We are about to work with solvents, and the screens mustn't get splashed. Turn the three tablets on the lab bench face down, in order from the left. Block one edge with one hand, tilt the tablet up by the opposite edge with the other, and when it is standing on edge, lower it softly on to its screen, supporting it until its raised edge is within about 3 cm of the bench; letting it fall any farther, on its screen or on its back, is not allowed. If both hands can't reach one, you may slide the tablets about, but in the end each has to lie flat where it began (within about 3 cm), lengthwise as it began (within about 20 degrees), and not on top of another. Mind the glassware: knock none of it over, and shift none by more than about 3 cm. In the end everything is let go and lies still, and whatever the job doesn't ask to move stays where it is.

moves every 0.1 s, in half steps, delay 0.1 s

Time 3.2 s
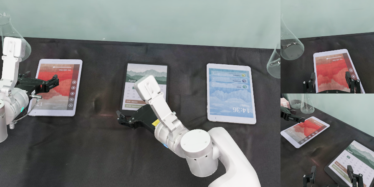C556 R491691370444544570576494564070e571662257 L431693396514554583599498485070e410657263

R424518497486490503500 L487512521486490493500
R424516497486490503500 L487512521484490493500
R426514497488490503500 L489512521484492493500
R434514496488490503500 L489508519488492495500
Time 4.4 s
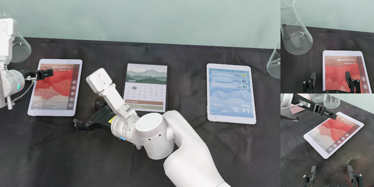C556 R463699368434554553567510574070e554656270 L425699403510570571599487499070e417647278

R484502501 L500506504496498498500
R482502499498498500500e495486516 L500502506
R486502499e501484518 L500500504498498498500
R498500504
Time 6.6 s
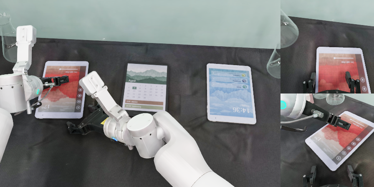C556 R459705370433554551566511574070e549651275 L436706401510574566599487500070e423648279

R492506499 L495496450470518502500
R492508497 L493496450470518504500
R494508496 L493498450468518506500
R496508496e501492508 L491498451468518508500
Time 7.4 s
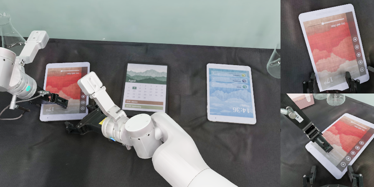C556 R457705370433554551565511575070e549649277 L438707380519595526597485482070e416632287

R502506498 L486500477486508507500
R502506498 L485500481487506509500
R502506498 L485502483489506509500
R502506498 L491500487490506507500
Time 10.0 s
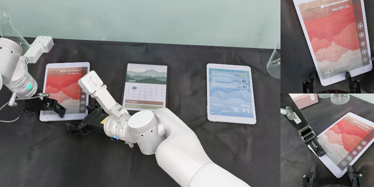C556 R457705369430554546561512578071e550646279 L436708374515598511598488482070e421620293

L504502502
R498502500 L506502500
L506502500
L508502499
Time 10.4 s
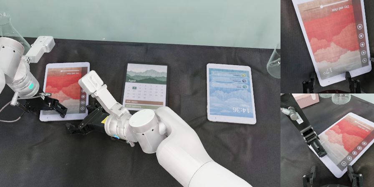C556 R457705369429554546560512579071e550646279 L437708374514598511598488483070e422620293

R498502496 L512500499
R498502494 L514498499500502498500
R497502492e506494506 L520496499500502496500
R495502492e506494506 L526494500502502494500
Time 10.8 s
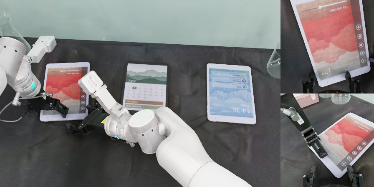C556 R457705369430554546561512579071e550646279 L438708374514598511598488483070e422620293

R495502492 L524494500504502494500
R493502490 L524492498505502492500e463488492
R491502491 L526492498515502489500e430488479
R487502489 L524488496521502491500
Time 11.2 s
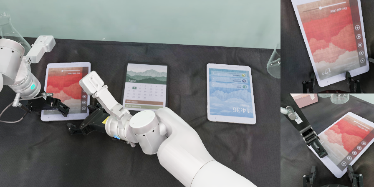C556 R458706370430554547561511578071e551645280 L439707374516598515598487484070e417619291

R485502487 L532488492529502488500
R483502485 L540488491535502486500
R483502483 L543488489535496484500
R483502483 L547488489533490482500
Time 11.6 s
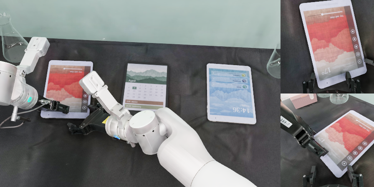C556 R458706370431555547562510578071e552645280 L439705376518591537598487483070e400620283

R483502483 L546486491523482480500
R483502483 L544486491515476477500
R483500483e500494506 L538482498510474471500
R485500483e500492506 L532480498508476469500
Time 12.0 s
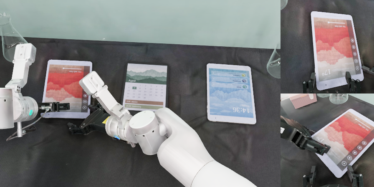C556 R459706370431554548562511578071e552645280 L440703376517582555598480499070e392624275

R485502483 L534484496505488480500
R483502485 L530486496505494480500
R483502487 L526484496506494474500
R483502487 L522484497508492473500
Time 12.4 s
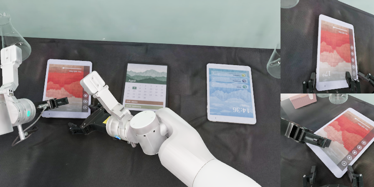C556 R459706370431554548562510578071e553644281 L440700377520577561594467510070e389626272

R483502487 L518486495510494473500
R485502489 L516488495514496469500
R485502489 L514492493512498473500
R485502487 L515496491505502486500
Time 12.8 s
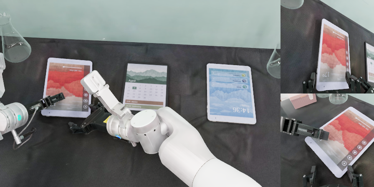C556 R459706370431554547562511578071e552644281 L439698378529567568586450513070e386627267

R485502487 L518498493502504494500
R485502487 L520496495
R485502487 L520496495
R485502487 L520496497
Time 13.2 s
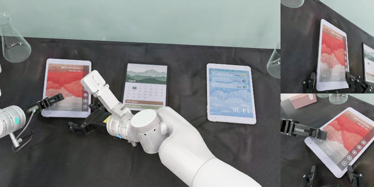C556 R459706370431554547562511578071e552644281 L439698377531565569584447512070e385627265

R485502487 L520496497
R485502487 L518496497
R485502487 L518496497
R485502487 L518496497
R485502487 L518496497
R485502487 L518496497
R485502487 L518496497
R485502487 L518496497
R485502487 L520486497504502498500
R487502489 L522476497506502498500
R489502491 L528460494512500499500
R491502493 L530450496516496503500
R491502493 L536450494514496507495
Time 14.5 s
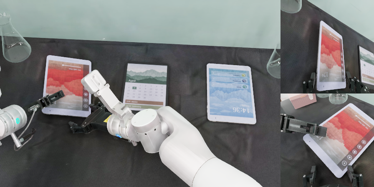C556 R459706371430554547561511578071e552644281 L441693377529561574584448511070e384627264

R491502493 L538454494513494511495
R492500495496500502500 L540456497511496513489
R494500496492502505500 L546458499509498513492
R492496497486506507500 L548466503505502516482
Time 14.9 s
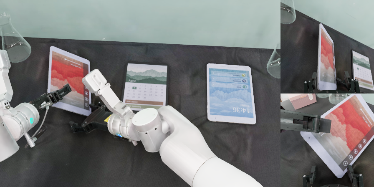C556 R459705371430554547561513578071e552644281 L447684377520557580588454511063e385626266

R492496499485510509500 L550474505501504518486
R492496499483512511500 L549484511500504526476
R492496499483512511500 L551490517500506532483
R492496499485510509500 L545496519498504536479
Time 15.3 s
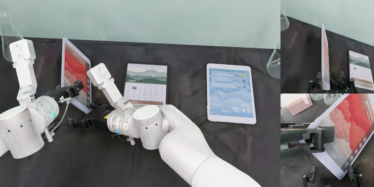C556 R459704372430555546566525571071e551644281 L456680378512559580595469508039e391626273

R494498498487508509500 L535500522498502538487
R507494489492504507500 L527502518498502534482e557506540
R523490482 L521504515498500530488e550506531
R547482477500502500500e578508491 L511504509499500520480
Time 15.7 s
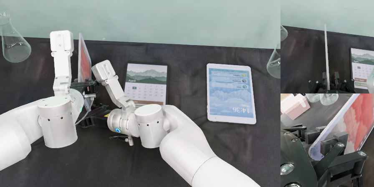C556 R460703371430555545568533566071e553645280 L463680381499562579600494507017e401626282

R563474480e589506486 L504502506501500512486
R557474482504502500500 L494504504501498508493
R558474492504510500500 L492504503500498504494
R562474496506514498500 L492502503500498502494
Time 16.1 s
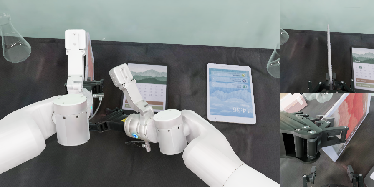C556 R471701367432556547570532564071e567647277 L465680382495562579600501506006e406627285

R556476498506512500500 L492502503
R558482502506514500500 L498496502499498510494
R565484510506516498500 L506488502499500516494
R557484510504514500500 L514484501499502514494
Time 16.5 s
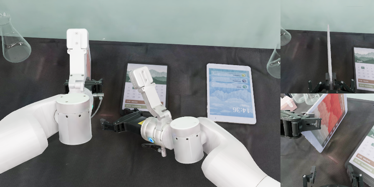C556 R484699366439556555577528557071e577649272 L464680382491562578600506507006e407626285

R557486514506514500500 L510484505501500518494
R563490516506516498500 L503482508502500526494
R557492514506514498500 L504484506500502524494
R557490516506514500500 L492490507499502522494
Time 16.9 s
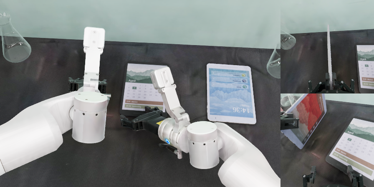C556 R497699369447557563584524549071e583649267 L466678382483561577598520506006e412625288

R563490518506516500500 L478496507502502526494
R559490518506516498500 L476500508502502524494
R549492515506514498500 L468502506500504528494
R545492515506512500500 L454504505500506534494e500480506
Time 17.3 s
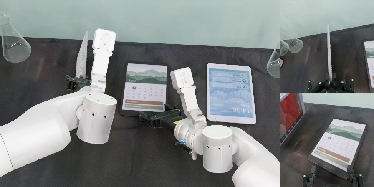C556 R509699371455556570589521541071e588649264 L462679383474558577593537503006e415623290

R529492510504508502500 L442510506502504536494e496482504
R508488505 L438510506502504538494
R494486504 L440516504500504538494
R494486506 L446522504500504538494
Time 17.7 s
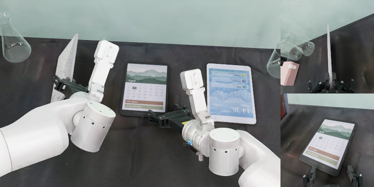C556 R515700372459556572591520537071e590649262 L452682383464550578581559500006e415621291

R496486506 L460528503502502538494
R496486506 L476534500502502538494
R496488504 L498540498500502538494
R496492502 L510540499500502538494
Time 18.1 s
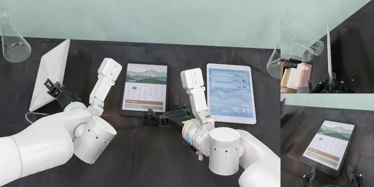C556 R515699372458555572591520537071e590649262 L445688383453539579562578499006e420625291

R498496502 L520538501502502534494
L518534501502500530494
L510520499501498520494
L502506500501500508514
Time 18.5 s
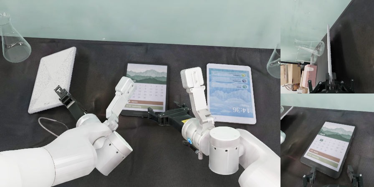C556 R514698373458554573591520537071e590649262 L448695383446528580544590498006e432631291

L498500500500500502512
L498500500502500500524
L500502502502500500516
L500502502500500500524
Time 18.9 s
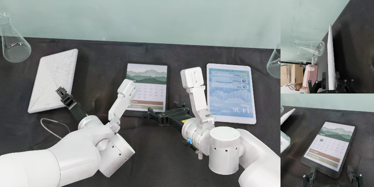C556 R514698373458554573591520537071e590649262 L448696383446526580542591499025e434633291

L500504500500500500516
L500504500500500500524e496512494
L500504500500500500516e496514494
L496510496499498488510
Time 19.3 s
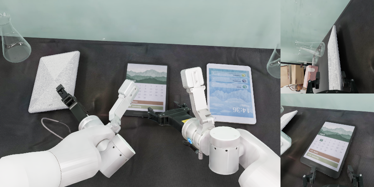C556 R514698373458554573591520537071e590649262 L448696383446526580542591499053e434633291

L496510498501500478500
L502510498500500468500
L506506498500500464500
L510504497500500466500
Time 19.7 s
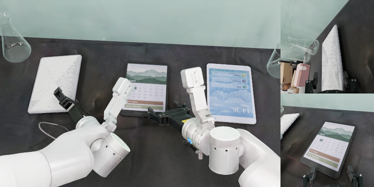C556 R514698373458554573591520537071e590649262 L449699383451535580556583498059e429633290

L510504497500500470500
L510506497500500474500
L510504497500498476500
L514506495498500474500
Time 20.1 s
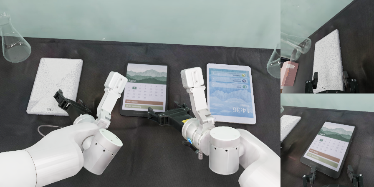C556 R514698373458554573591520537071e590649262 L450700382459544580571570499059e423632289

L512504497499500484500
Le491510493
Le496510494
L498504496
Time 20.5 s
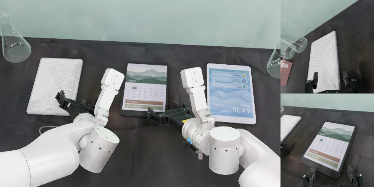C556 R514698373458554573591520537071e590649262 L452700382463547580577564498059e421632289

L496502498
hold
hold
hold
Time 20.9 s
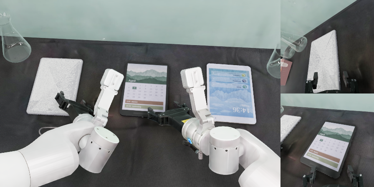C556 R514698373458554573591520537071e590649262 L452701382462548579577563499059e420633288

L514496499493500490500
L526490498489498483500
L538478500484496477510
L546474499480496471510
L552476503478496467507
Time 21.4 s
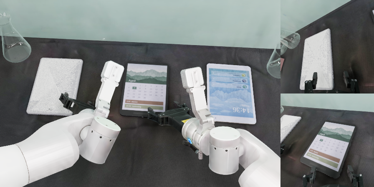C556 R514698373458554573591520537071e590649262 L457700380468560573585553494065e420631289

L552478503480496469500
L550486503480496469500
L552492501478496469500
L550494501478494469500
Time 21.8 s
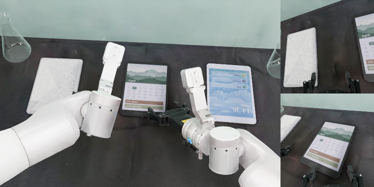C556 R514698373458554573591520537071e590649262 L468698379481577561595531490069e422628291

L552498501478494469500
L552502501478494469500
L548504501480494471500
L530502502487496481500
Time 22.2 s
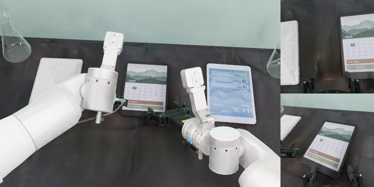C556 R514698373458554573591520537071e590649262 L478698379497588547599508490069e426627292

L524504502489498485500
L526504500489498485500
L526504500489498485500
L522502501491498489500
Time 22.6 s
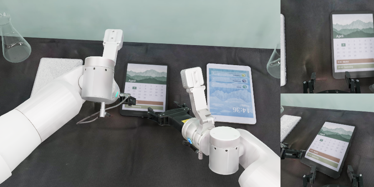C556 R514698373458554573591520537071e590649262 L484700378507592539600495492069e430627293

L512500501495498492500
L514500499495498492500
L514502499493498490500
L516504499493500490500
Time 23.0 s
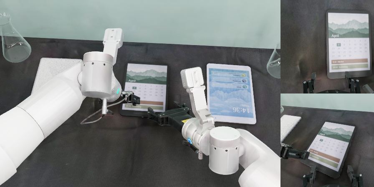C556 R514698373458554573591520537071e590649262 L487700378513593535599489494069e432626293

L516502501493500490500
L512500501496498494500
L506498502
hold
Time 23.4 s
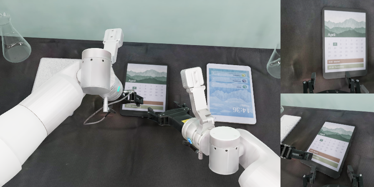C556 R514698373458554573591520537071e590649262 L489701378517593531599484494069e434626294

hold
hold
R496512504 L506508504
R493526509 L511518507
R490532507 L514526505500502500500
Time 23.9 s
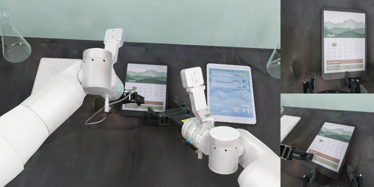C556 R514699374458554573591521537071e589650263 L490702379517593532598483495069e436626294

R488528505 L514528503
R488518503 L512520501
R486514501 L510516497
R488510499 L506510498
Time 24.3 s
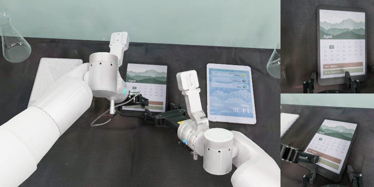C556 R512704375458554573591521537071e586651264 L493706379518593532598483494069e441627294

R492508499 L506510498
R494506498 L506506500
R496504498 L506504498
R494504496 L504502498
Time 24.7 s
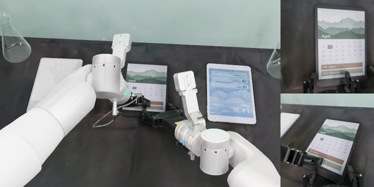C556 R511704375458554573591521537071e584651264 L494707379518593532598483494069e442627294

R496504498 L504502498
R494504498 L508502497
R492504497 L510502497
R491504485 L511502487494502500500
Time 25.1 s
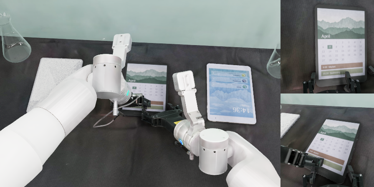C556 R511704375458554573591520536071e584651264 L494707379517593532599484495069e443627294

R488504475 L510502475488504501500
R487504453 L509500457480504499500
R488504439 L508500443474506498500
R487506431 L508500439472506498500
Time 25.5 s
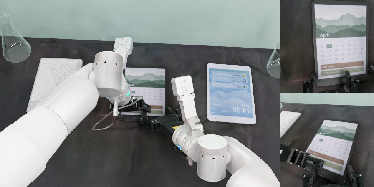C556 R510704371459554574591520536071e586652262 L493707373516596522599485495070e445626294

R488506435 L508500443474506500500
R491506452 L512500463484504499500
R492506464 L512500473488502497500
R492506466 L510498471488504497500
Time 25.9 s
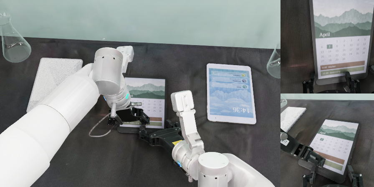C556 R509704362459554574591520536071e590653257 L493708365515599507599485495070e446626294

R500504472498494498500 L503498482494506498500
R509504481498490498500 L495498492498506498500
R509502489500492498500 L496498496
R510502495502488496500 L496498498500508500500
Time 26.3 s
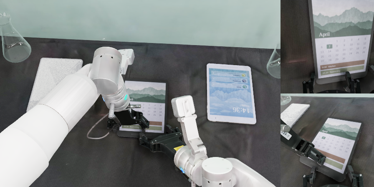C556 R509704358456554572590520539071e593652255 L492707362516599502598484492070e446626294

R506502494502482496500 L496500496502512502500
R514504497502480494500 L492500499502514504500
R516506497504480494500 L492500497502514502500
R516506499504480494500 L494500498502512502500
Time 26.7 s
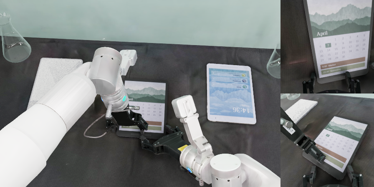C556 R509704356448554566584518551071e596650256 L491707361515599502598485485070e445626294

R514506499502480494500 L496502496502514502500
R514504501504480494500 L498502496502514504500
R514506499504480496500 L494502498502514506500
R514510499502482496500 L494504500502512504500
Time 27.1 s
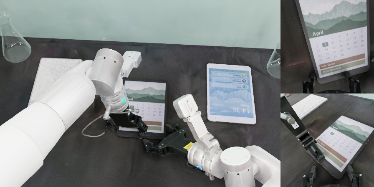C556 R510705356440554559575514564071e598646258 L491708361515599502596486476070e444624294

R512514501502484496500 L490506501502512504500
R510510501502492496500 L492506499500506504500
R508508499 L492506499
R504508496 L494504500
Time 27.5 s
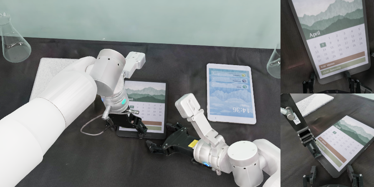C556 R512705356436554554570512571071e598644259 L491708361514599502595487470070e445621295

R504508496 L494504498
R504508496 L494504498
R504508496 L496504498
R504508496 L496504498
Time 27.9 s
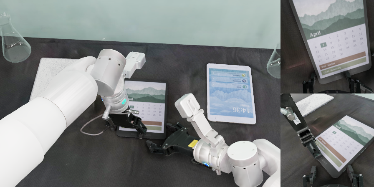C556 R512705356436554554570512571071e598644259 L491708361513599502595488470070e445621295

R504508496 L496504498
R504506496 L496504498
R504506498 L496504500
R502506498 L498504500
R502506498 L498504500
R502506498 L498504498
